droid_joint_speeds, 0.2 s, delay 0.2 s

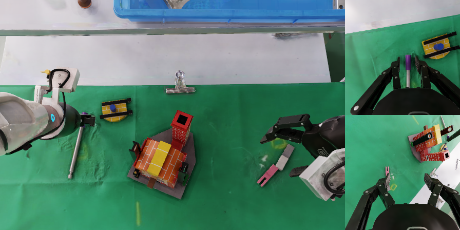R joints 122 -45 -86 58 -65 -87 -38, 414 -186 198, 1 46 -89, 62 69 36, 83. L joints -119 63 130 -69 93 35 -133, 543 243 18, 35 -5 -94, -11 -99 1, 38. Camera 249 10 891, 33 1 -94, 2 -100 0

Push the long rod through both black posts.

[0.00, 0.00, 0.00, 0.00, 0.00, 0.00, 0.00, 0.14, 0.00, 0.00, 0.00, 0.00, 0.00, 0.00, 0.00, 1.00]
